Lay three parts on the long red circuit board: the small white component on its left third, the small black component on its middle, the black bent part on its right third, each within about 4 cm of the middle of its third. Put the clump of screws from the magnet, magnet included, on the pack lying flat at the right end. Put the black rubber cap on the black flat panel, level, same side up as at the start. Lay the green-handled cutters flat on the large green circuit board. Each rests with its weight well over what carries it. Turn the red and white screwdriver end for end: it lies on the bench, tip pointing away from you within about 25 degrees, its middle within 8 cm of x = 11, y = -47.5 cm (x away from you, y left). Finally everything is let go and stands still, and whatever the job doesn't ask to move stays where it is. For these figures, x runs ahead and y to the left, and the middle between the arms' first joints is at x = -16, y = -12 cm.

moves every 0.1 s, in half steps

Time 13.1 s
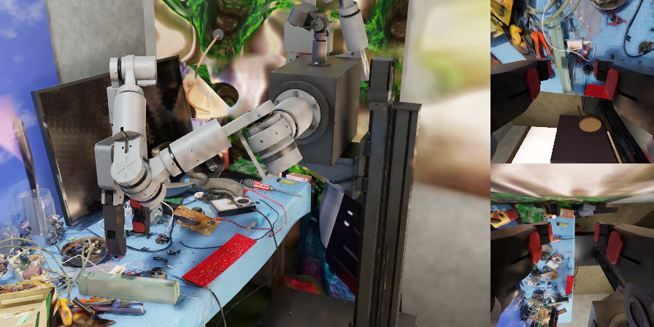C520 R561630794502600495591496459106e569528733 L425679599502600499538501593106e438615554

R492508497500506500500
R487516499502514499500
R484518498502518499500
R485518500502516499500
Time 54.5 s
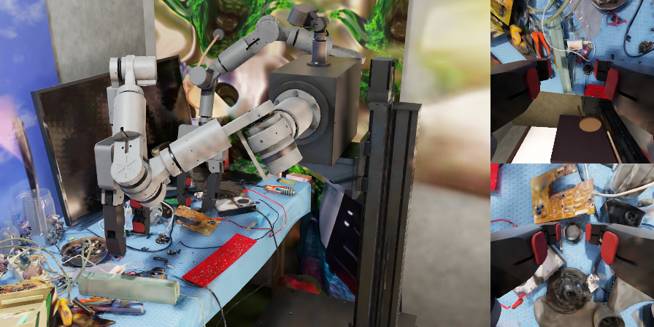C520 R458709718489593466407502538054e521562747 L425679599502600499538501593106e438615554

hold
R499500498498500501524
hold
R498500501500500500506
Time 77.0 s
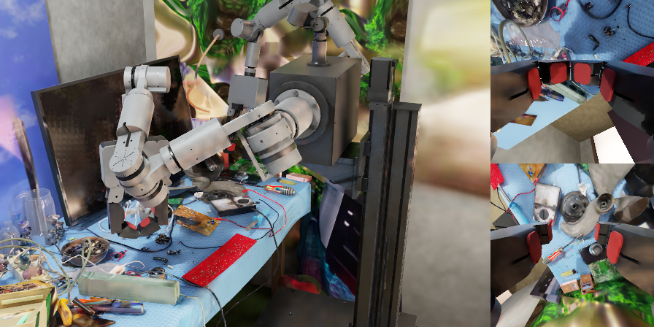C520 R496676769485597479442508581106e551530754 L429687614501600499594500533000e436613559

R498498475499486503500e495502489 L504506509500514500500
R497498471497486503500e495502489 L505506511500514500500
R497496471497486503500 L503506512502516499500
R498496473497486503500 L502504510502516499500
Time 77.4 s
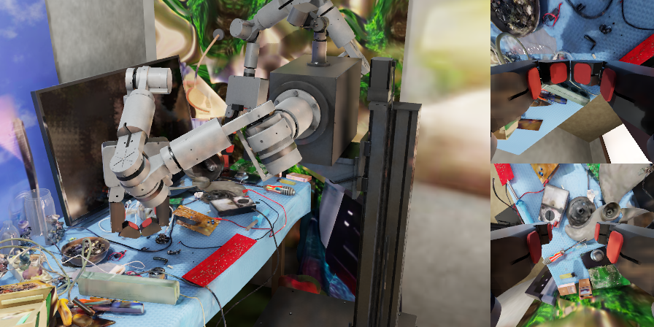C520 R495676764485596476435509575106e551530753 L430688616501600499597500524000e436613560

R496498474497488503500 L501504508500512500500
R495500472495488504500 L502504510500512500500
R496502474495488504500 L504504509501512502500
R496502474495488504500 L503504507501512502500
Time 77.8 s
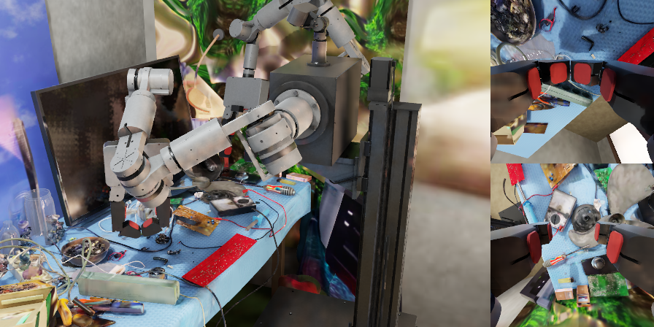C520 R495676758485595471427509568106e551530754 L430689618500600500599500514000e436614561

R497502471494488502500 L502506510500514500500
R496500474497488503500 L502506510500512500500
R495500472495488504500e495504498 L504504509500512500500
R495502472495490504500 L503504507500514500500
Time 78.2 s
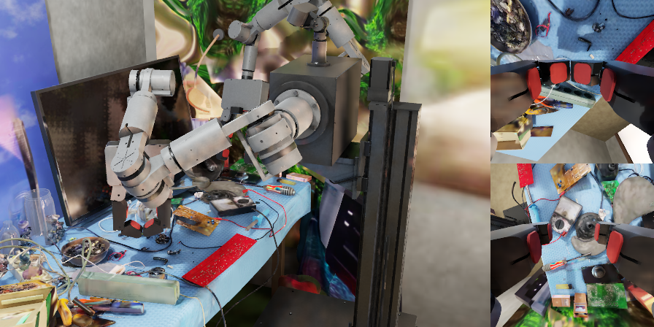C520 R493676752485593467422509562106e551530755 L431690620500600500600500506000e436614562

R495502472495490504500 L501504508500512500500
R495502472495488504500 L501504508500512500500
R495502472495488504500 L502504510500512500500
R496502474497488503500 L502504510500512500500e502512514
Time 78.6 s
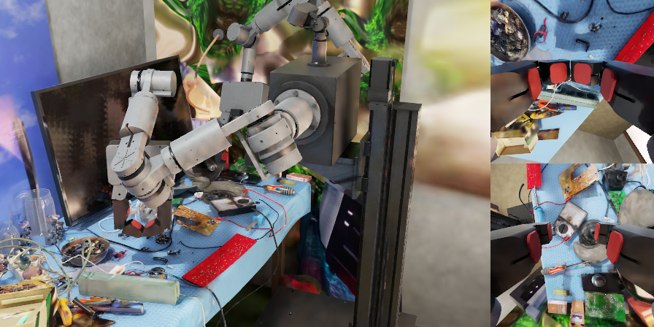C520 R493676746486592463416509554106e549531756 L432691622500600500600500495000e436615564

R495502472497488503500 L501504508500514500500e502514514
R495502472495488504500 L503504507500514500500
R496502474495490504500 L503504507500512500500
R495502472495490504500 L501504508500512500500
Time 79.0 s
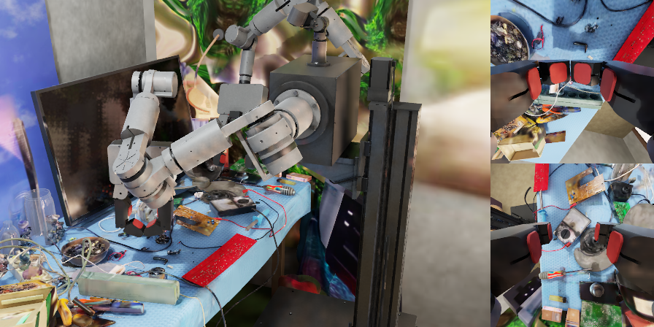C520 R492677741486590459412508547106e548532758 L432692623500600500599500486000e437616566

R495502472495488504500 L501504508500512500500
R495502472495488504500 L504504509500512500500
R495502472495488504500 L504504509500512500500
R495502472495488504500 L502504510500514500500
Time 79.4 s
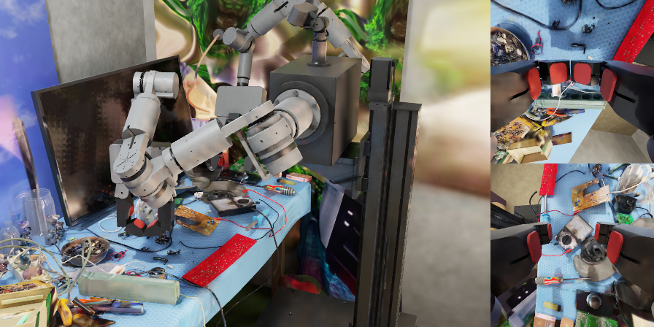C520 R491677735487588455408507539106e547533759 L432692625500600500597500478000e437617567

R495502472497488503500 L501504508500514500500
R495502472496488502500 L501504508500512500500e503512512
R495502472494488502500 L504504509500512500500e503514514
R497502471495490504500 L504506509500512500500
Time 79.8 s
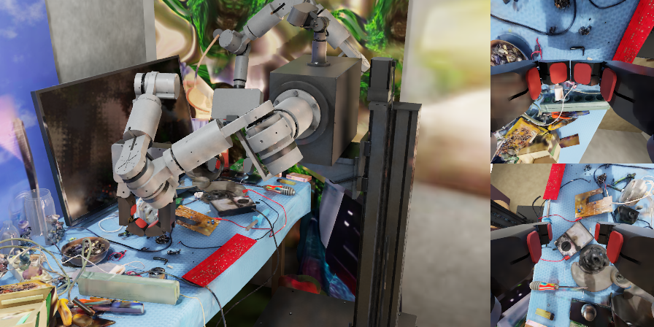C520 R489677728489586451405505530106e544535761 L433694627500600500594500467000e437618570

R497502471495490504500 L502504510500512500500
R496502474495488504500 L501504508500512500500
R496504474495488504500 L503504507500514500500
R495504472495488504500e485512495 L504504509500514500500
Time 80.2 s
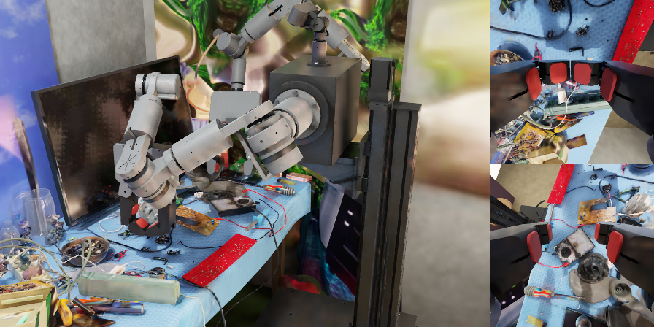C520 R489678723491585447403504523106e542536762 L433694628500600500591500460000e437619571

R497502471497488503500e484512493 L502504510500512500500
R497502471497488503500 L501504508500512500500
R495504472495490504500 L501504508500512500500e503512514
R493506473493492503500 L502504510500512500500e504514516
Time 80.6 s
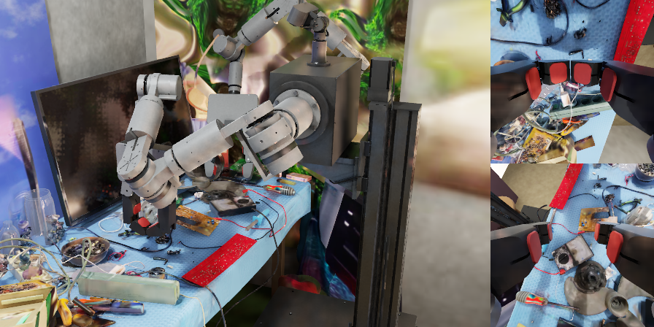C520 R487679717493582444401501515106e539539762 L434695631500600500587500450000e437620573

R494506474493494503500 L504504509500512500500
R496506474493494503500 L504504509500514500500
R495504472493492503500 L501504508500514500500
R495504472493492503500 L501504508500512500500
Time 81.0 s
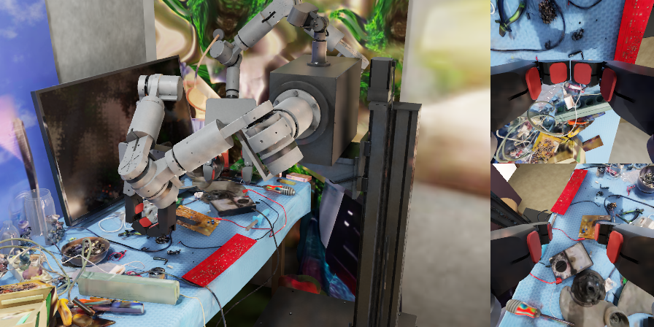C520 R486680711494579439400500509106e535542764 L434696632500600500582500442000e438620575

R494508474493498503500 L501504508500512500500
R494510474490502502500 L503504507500512500500
R494508474488502503500 L504504509500512500500e505512513
R493508473486502502500 L502504510500512500500e506512515
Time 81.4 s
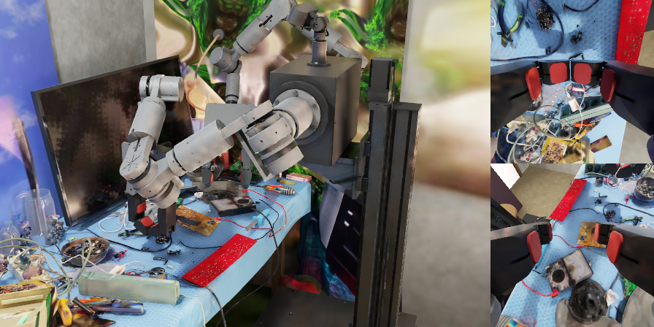C520 R485681705493574433400499509106e533546768 L435697634500600500576500435000e438621576

R493508473487504501500 L501504508500512500500
R496510474488504503500e485524515 L501504508500512500500
R496506484492502501500 L502502506500508500500
R496504484492502501500 L502502506500508500500
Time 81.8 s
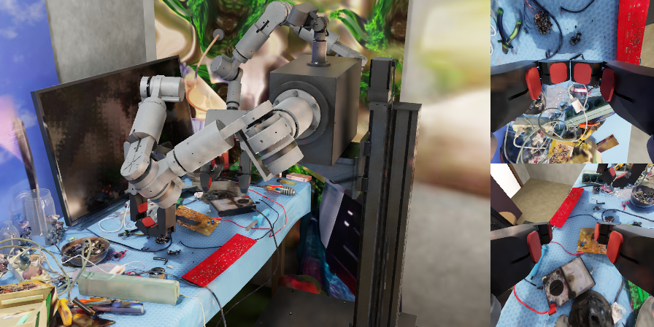C520 R484683701490568428401498512106e530550772 L435698635500600500571500430000e438622578

R495508478490502502500 L503502507500510500500
R494510474487502501500 L501504508500512500500
R494510474487502501500 L501504508500512500500e505512511
R492510475488504503500 L502504510500512500500e505512513
